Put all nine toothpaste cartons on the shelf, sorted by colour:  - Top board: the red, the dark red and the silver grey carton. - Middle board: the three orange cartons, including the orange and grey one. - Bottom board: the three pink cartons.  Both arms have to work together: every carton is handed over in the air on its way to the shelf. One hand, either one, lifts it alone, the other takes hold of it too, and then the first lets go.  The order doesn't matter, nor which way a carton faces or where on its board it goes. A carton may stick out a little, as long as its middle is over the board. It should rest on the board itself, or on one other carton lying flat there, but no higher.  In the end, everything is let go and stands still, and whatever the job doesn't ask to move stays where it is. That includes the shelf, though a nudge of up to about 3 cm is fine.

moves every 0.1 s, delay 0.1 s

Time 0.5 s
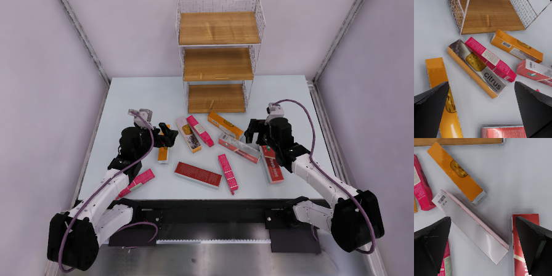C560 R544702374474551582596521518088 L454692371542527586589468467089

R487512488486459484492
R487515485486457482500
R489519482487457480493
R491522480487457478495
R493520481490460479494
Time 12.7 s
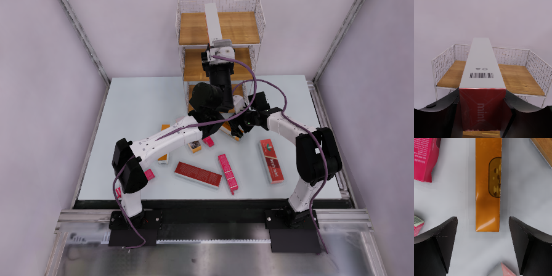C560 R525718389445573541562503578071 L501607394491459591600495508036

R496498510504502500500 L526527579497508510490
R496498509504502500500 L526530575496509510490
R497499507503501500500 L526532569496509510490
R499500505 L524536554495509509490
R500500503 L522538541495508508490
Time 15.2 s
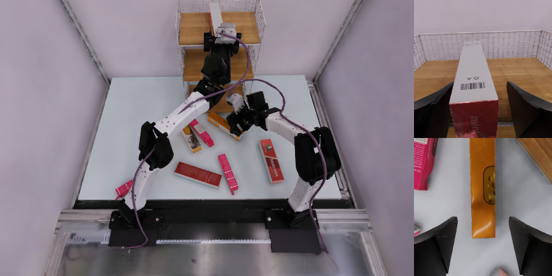C560 R524717392446571545564499577071 L506624431501463593600505501068

L497495498
L497495499
L497495499
L497495499
L497495498
L498495498
L498495499
L498495499
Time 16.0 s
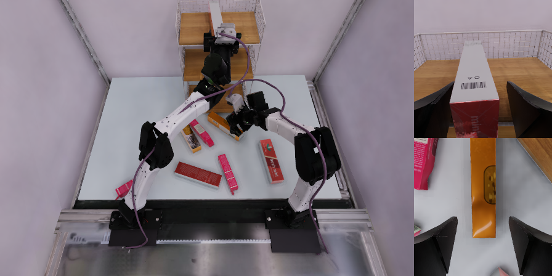C560 R524717392446571545564500577071 L506623431500463593600504502068

L499496499
hold
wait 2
R497506503 L499500494
R494512506 L499500487
R487525512 L499499468
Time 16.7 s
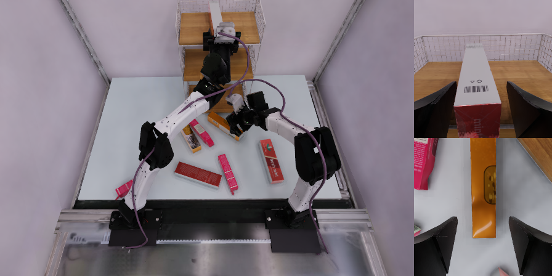C560 R524718392446572545564500577071 L506623430499462592600503502068

R481535518 L498495450
R478534520 L499491428499502502500
R480529521503501501500 L499486416501504501500
R485516520505502501500 L492496418500512499500
R488508520506503501500 L484507426499519498500
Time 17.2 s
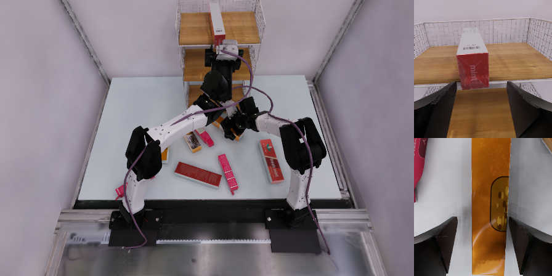C560 R518732395446574540562503579071 L508628412504466594600506498068

R492503516506503501489 L475529438495527499500
R494501512504503501489 L478544444492535499500
R498499508503503501460 L482557446490541501500
R500498506503503500460 L484566448488544503500
R500498505502502500460 L488572446487546506500
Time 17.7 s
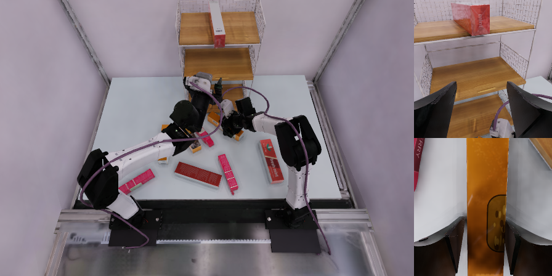C560 R516734398445572542562501579044 L496641389533473591594505467068

R500497504502502500464 L491576442487548508500
R504490500502502500464 L492577439487549509500
R508483497502502500464 L491578436488549510500
R516465488502501501490 L490576434489549511500
R523448479502499501490 L489575432490548511500
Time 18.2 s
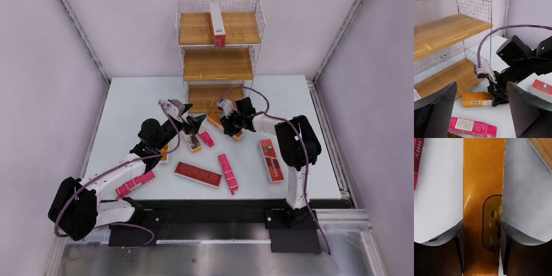C560 R516734397446573542562501578038 L485667374572491569569504428068

R519434466503489502490 L489566436493544510500
R512429459504479503490 L489558440495540509500
R497440449503466502490 L493541451499532507500
R485453441501457501490 L495533462501525506500
R479457440500451501490 L498524473500517504500
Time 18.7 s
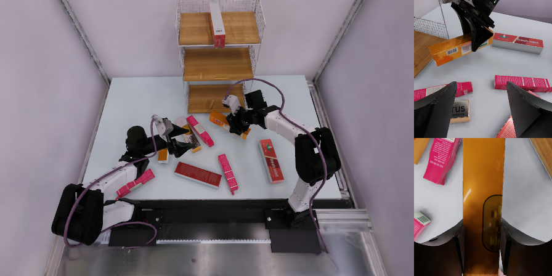C560 R520713386438571533547500588038 L479687359593504535535500406068

R476456437501449501490 L499520480499511503500
R475456437501450502490 L499517485498507502500
R478461438500454502490 L499516488498504502500
R486474448497464501490 L499516490497503502500
R493485458495473500490 L498516491497502502500
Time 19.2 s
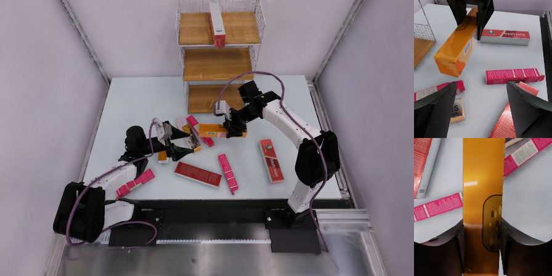C560 R512698370430571499494496600038 L479689355597505525525502403068

R498496470494483500490 L499513493498502502500
R500501478494490500490 L499508495
R500500484495494501490 L500504498
R498498488496496502490 L500502499
R496497490497497503490
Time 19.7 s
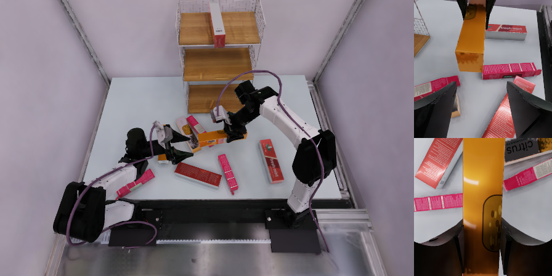C560 R512696363433573486477498597038 L479692353597507523523501403068

R496497491497498503490
R496497492497498503490
R498498494498499502490
R499498496
R500499498
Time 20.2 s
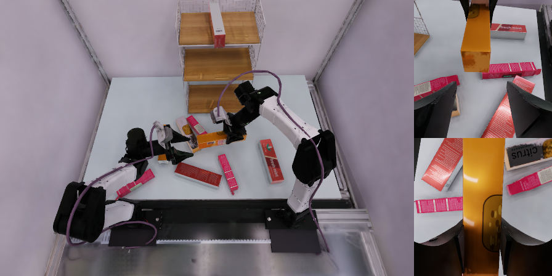C560 R511695361432571482475500597038 L479693353597507523523501403068

hold
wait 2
L507498505
L515497510500499500500
L534496516
L551490522
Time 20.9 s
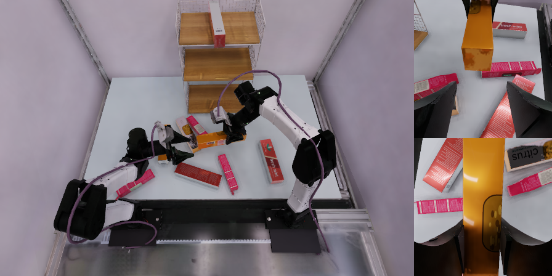C560 R511695361431570482475500597038 L480695353597509523523498403068

L552482523505498499500
L542479523505497497500
L524479519505495497491
L515480514505496496491
L509482510504497496460
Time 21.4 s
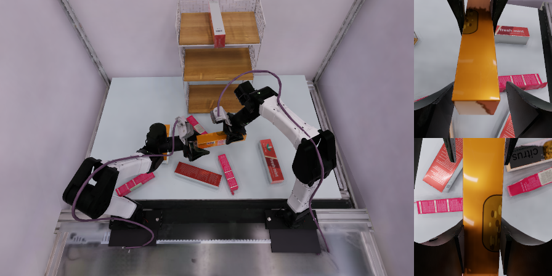C560 R511695361431570482475500597038 L495696357597512521521498402063

L506482508504498496460
L505483507504499496460
L505483505504500496463
L504483505504499496463
L503483505504499496463
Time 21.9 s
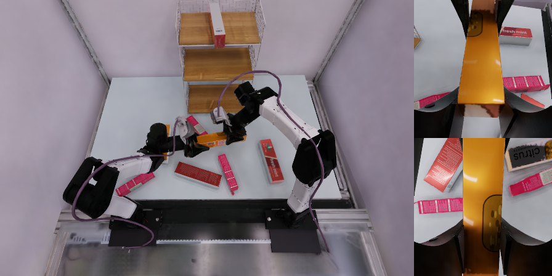C560 R511696360432571481475501597038 L495696358597512522523498403038

R500498501501500500535 L503483505504499497490
R500498501501500500535 L503483505504499497490
R500498501501500500533 L503483505504499497490
R500499501 L503482506505499496490
R505496502500500499500 L504481506505499496490
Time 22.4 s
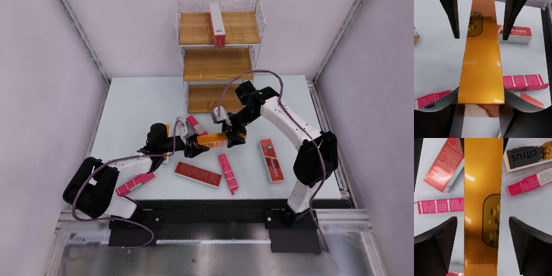C560 R511694360431570483475499597071 L495697358597513522523497403038

R509492504502500500500 L504480506505499496490
R522477507505500501500 L504481506505499496490
R532463510508500502500 L503482505505500496490
R544454511509504506500 L503486503505500497490
R549454506508508509500 L501492502503500498490
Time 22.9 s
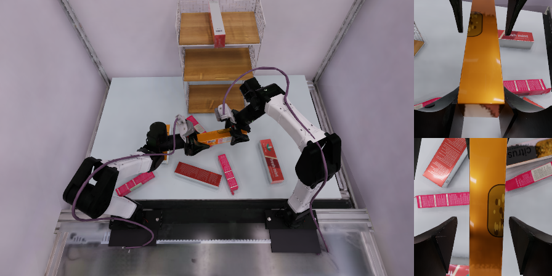C560 R515688362430570487475493597071 L495693359597510524524499403038

R546471494502515514505 L499493503501495499490
R540486488498521519505 L497493505500490500490
R534505483494527524507 L494485507500480501490
R529511489495531528500 L490480509498472501490
R526510496499534530506 L486479510496463502490
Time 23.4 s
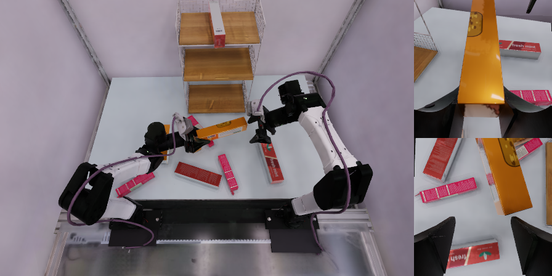C560 R534680358418556509502487599077 L495686361594505533533504406038

R526506501503535530500 L481481513493457502490
R526502505508535529506 L478486517491452503490
R528499507510535528500 L475486521491450504490
R527497508512532526505 L472485523492448505490
R526494509512529523500 L469483523493447505490
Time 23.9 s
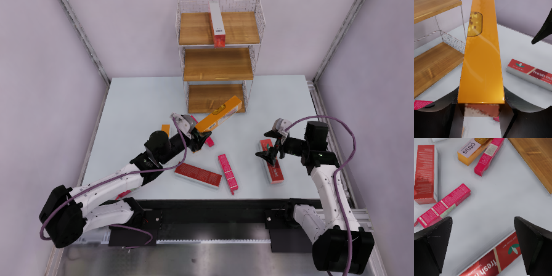C560 R545688352417527549549490587085 L494670360572501569569502428038

R521491510510522518500 L468482525494447505490
R517490510508517513500 L469482527494448505490
R514490512505512508500 L472490534494452506490
R512496512501509505500 L475495536494457507490
R511499512499507504500 L480504539495467508490
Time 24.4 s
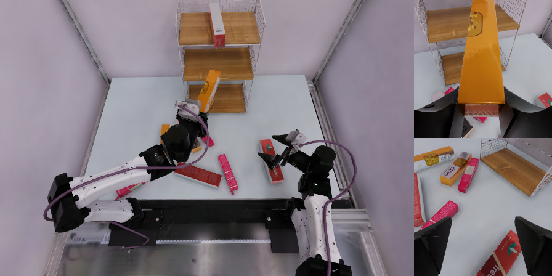C560 R549686351425505566566489575087 L489654368527502596596497473038

R510502511497507503500 L485509540495476508490
R510505510497506502500 L488516543495485508490
R509506510496506502500 L489519546495490507490
R509506509496506501500 L493521550496495507490
R506505506497504501500 L499522553496499506490
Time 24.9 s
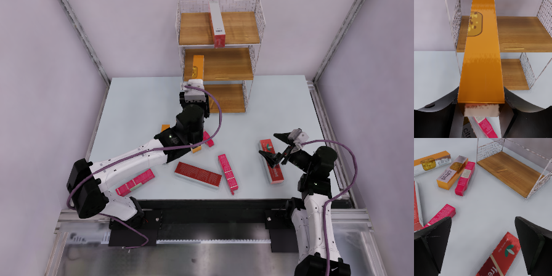C560 R550685353427503568568490573087 L485652383501504600600499499038

R504502503 L503522561496502505490
L505521568497503505490
L506519572498503504490
L506519573498503504490
L505521567498504504490
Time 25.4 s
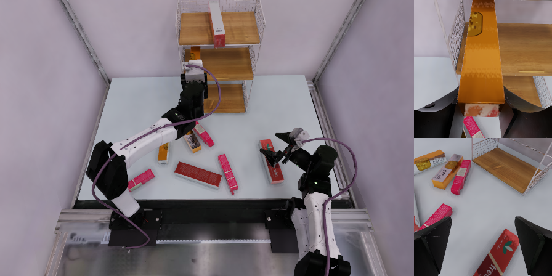C560 R551686354429504571570492571087 L484657407497506600600499503038

L504522561498504505490
L502526546498503505490
L503528535498503505490
L502528522498502505490
L501525516499502504490
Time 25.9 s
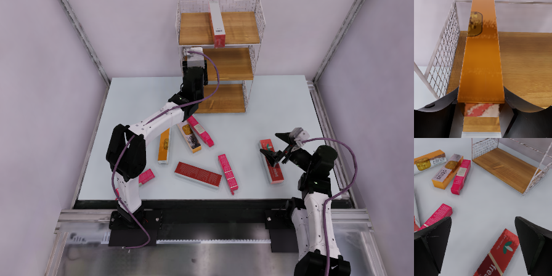C560 R551686354429504571570492571087 L483663427498508600600500502038

L500519512499501504490
L499515510500501503490
L499513507499501504532
L499511504499501504532
L498512504498500505531
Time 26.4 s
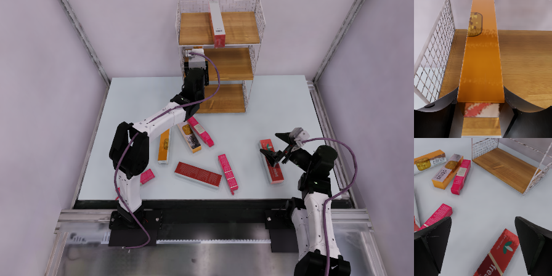C560 R551686354429504571570492571087 L485665429500506600600498501052

L497517503496500506500
L496519495495500507500
L495520486495499507500
L494519464495499507500
L493518443494499507500
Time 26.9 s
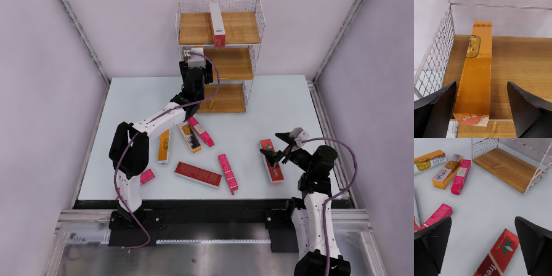C560 R551686354429504571570492571087 L484664428499503600600497501069

L495518425491497506500
L496517419489495504500
L491538431479490503500
L486566444468486504500
L482594456457483505500
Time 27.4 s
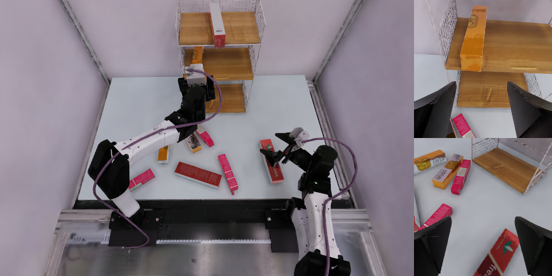C560 R551686354429504571570492571087 L486660402499508600600492501069

L481607458451482506500
L480612453446481504494
L478618444442481502494
L474620437440480500494
L470617431440480498500
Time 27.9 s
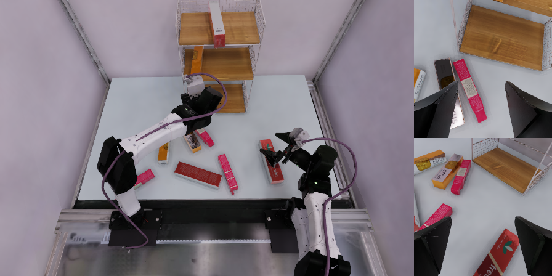C560 R551686354429504571570492571087 L487684392488552585597487522064

L465606442449482499500
L462595456458484500500
L465577472471489503500
L469568479478493507500
L476551481484497509500
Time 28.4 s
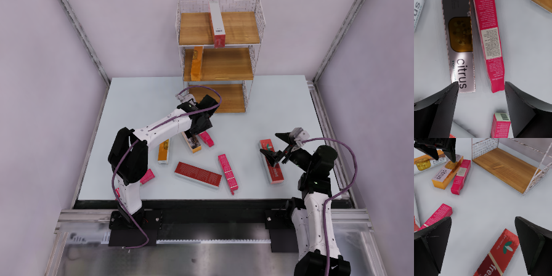C560 R551686354429504571570492571087 L481711382485583553590489543062

L481538483487499509500
L481530481489500509500
L480528481488500509500
L478529480488500510500
L478528479488500510500
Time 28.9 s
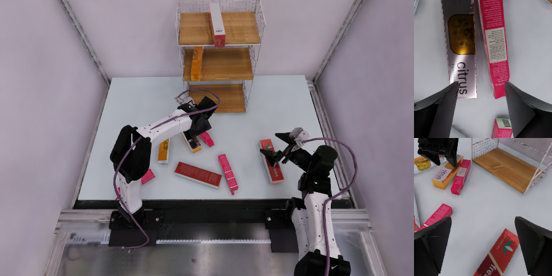C560 R551686354429504571570492571087 L481715383485585551589489544062

L480526480489500510500
L484519483491500509500
L488509489494500506500
L493502494497500503500
L496498498
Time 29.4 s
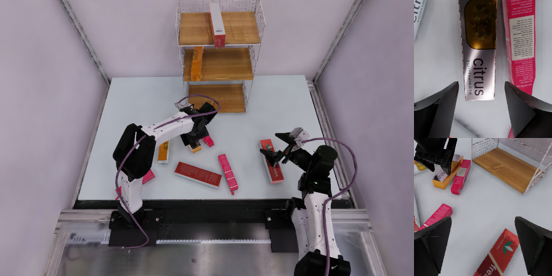C560 R551686354429504571570492571087 L477722378478588543589500545062

L498498500
L499498501
L500498502
L500498502
L500497502
L501498502
L501498502
L501498501
L501498501
L501498501
R490502500500496500500 L500502504
R481503500499492501500 L500507507
R458507500498481502495 L498512509
